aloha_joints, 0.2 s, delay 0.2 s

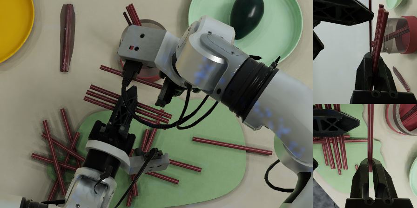R joints -92 -34 77 21 47 70 53, 328 -30 108, 6 23 -97, 94 -35 -2, 5. L joints -46 38 -94 -29 31 74 20, 323 28 102, 93 -36 -1, 3 12 -99, 3. Camera 26 -20 833, 36 2 -93, 0 -100 -2
[-0.796, 0.671, -1.634, -0.501, 0.538, 1.290, 0.355, 0.03, -1.609, -0.591, 1.349, 0.370, 0.824, 1.223, 0.926, 0.06]

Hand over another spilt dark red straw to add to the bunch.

[-0.796, 0.671, -1.634, -0.501, 0.538, 1.290, 0.355, 0.00, -1.611, -0.588, 1.341, 0.371, 0.824, 1.220, 0.927, 0.00]
